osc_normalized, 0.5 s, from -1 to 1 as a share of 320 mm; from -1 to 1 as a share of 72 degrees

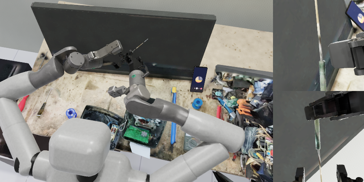R 480 -56 433, 91 24 -34, 5 75 66, 39. L 511 -10 372, 61 -64 -48, -79 -53 -29, 6. Camera -110 -185 1237, 47 10 -88, 20 -98 0

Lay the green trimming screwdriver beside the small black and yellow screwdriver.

[0.000, 0.000, 0.000, 0.000, 0.000, 0.000, -0.10, 0.044, 0.275, -0.201, 0.032, 0.100, 0.161, 1.00]
